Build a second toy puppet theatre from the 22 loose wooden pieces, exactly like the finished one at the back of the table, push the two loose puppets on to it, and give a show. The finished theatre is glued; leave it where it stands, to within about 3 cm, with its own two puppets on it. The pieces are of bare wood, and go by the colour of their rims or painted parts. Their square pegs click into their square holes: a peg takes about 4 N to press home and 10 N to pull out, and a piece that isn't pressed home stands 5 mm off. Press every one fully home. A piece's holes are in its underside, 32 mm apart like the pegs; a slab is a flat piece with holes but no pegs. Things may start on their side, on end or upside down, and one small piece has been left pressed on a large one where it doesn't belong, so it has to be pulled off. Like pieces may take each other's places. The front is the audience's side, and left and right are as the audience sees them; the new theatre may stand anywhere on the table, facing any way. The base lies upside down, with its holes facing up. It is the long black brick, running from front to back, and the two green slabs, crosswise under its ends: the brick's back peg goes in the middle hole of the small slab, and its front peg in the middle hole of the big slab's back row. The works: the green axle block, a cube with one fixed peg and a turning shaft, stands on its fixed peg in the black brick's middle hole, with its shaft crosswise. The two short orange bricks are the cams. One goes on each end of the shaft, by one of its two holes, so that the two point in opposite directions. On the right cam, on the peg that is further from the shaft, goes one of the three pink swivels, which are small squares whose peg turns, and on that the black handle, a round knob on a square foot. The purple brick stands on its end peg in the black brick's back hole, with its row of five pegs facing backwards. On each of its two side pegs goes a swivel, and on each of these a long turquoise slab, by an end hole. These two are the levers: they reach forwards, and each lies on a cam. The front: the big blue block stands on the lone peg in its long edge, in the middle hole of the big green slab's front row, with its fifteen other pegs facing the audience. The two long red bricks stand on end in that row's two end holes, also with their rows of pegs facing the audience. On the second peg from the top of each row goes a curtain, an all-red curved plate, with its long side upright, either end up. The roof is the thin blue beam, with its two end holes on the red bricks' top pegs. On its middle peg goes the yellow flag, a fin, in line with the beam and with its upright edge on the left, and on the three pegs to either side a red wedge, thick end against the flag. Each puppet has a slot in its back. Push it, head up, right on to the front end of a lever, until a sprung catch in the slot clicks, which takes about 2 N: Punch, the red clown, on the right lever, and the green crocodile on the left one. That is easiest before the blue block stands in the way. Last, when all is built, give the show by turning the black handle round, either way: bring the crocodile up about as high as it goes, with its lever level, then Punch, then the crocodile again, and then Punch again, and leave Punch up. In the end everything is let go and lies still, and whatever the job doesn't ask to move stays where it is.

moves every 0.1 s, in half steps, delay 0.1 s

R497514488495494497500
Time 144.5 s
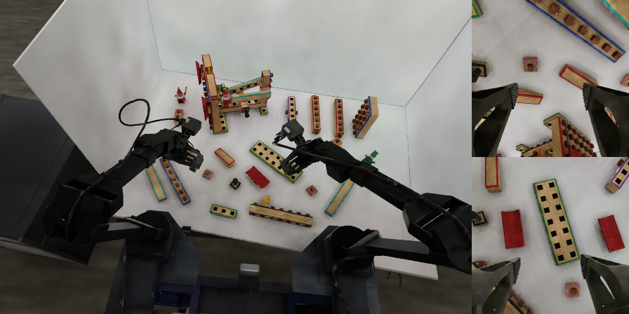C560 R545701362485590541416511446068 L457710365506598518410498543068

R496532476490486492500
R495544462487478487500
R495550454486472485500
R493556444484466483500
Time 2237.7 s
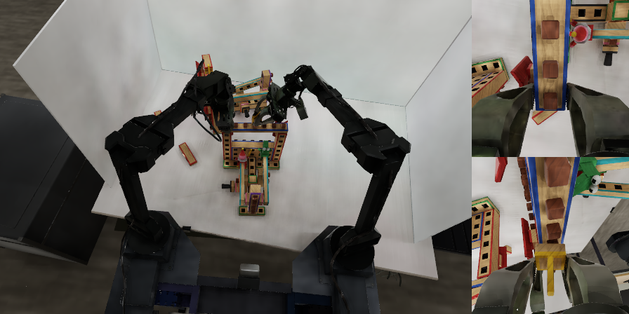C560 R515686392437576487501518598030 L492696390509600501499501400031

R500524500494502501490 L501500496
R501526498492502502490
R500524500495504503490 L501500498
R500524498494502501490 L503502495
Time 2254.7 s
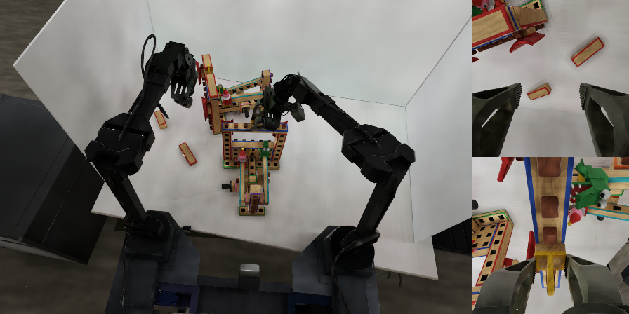C560 R514690391452587501502500600030 L460678408501598519485519403061

R500518498 L448474522510500506500
R499518496 L448472524510500506500
R499518496 L448474524510500506500
R500518498 L448476522508500506500
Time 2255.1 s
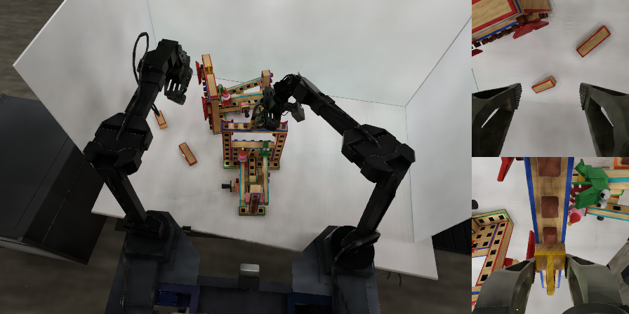C560 R514690391452587501502500600030 L455676410500598522482521404061

R499522496 L446478523508500506500
R498518499 L450480522508500506500
R500520498 L452488524506502507500
R500518498 L455492527506504507500
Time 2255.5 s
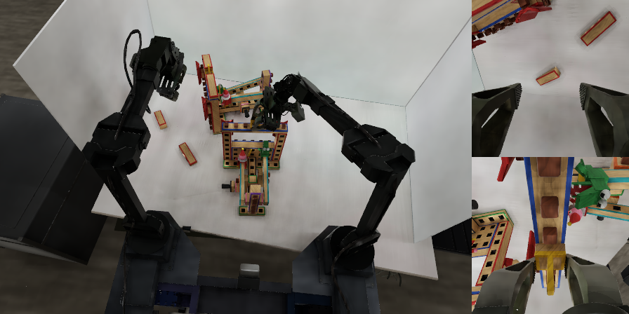C560 R514690391452587501502500600030 L450675412498597524479523405061

R499520496 L451496526504506507500
R500518498 L449496528504506507500
R499518496 L447496529504504507500
R500518498 L449498528502504508500
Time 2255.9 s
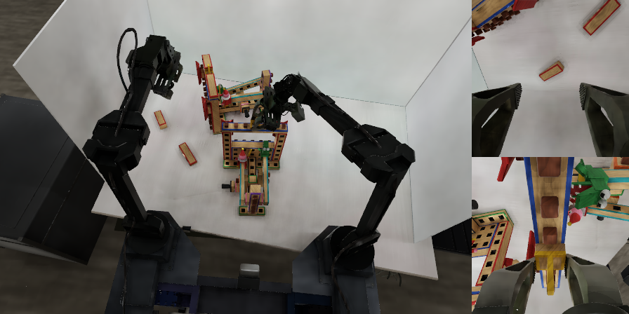C560 R514690391452587501502500600030 L445676415496597524472522406061

R500518498 L449496528504506507500
R498518499 L456498523504504507500
R499518496 L458496524503504505500
R500518498 L461506526501506506500
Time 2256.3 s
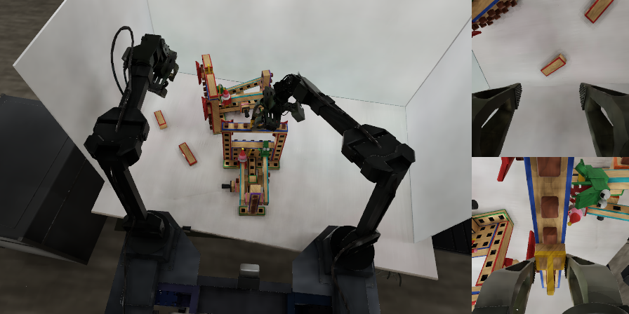C560 R514690391452587501502500600030 L441678418495597523467520408061

R499520496 L461510526501508506500
R500518498 L459510528501508504500
R498520499 L459508528501508504500
R500518498 L459510528499508504500
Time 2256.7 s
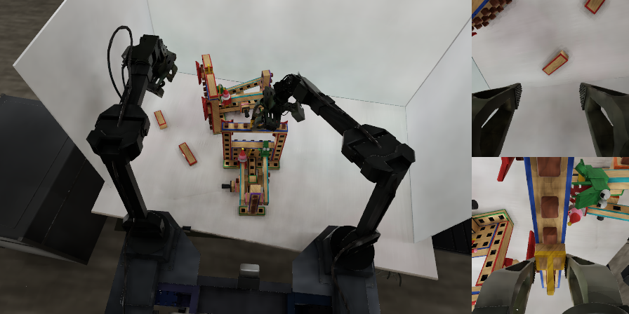C560 R514690391452587501502500600030 L438681421495598521459518410061

R497518497 L462504523501506504500
R499520496 L469506524501506504500
R497520497 L467508524501508504500
R500518498 L465512525501508504500
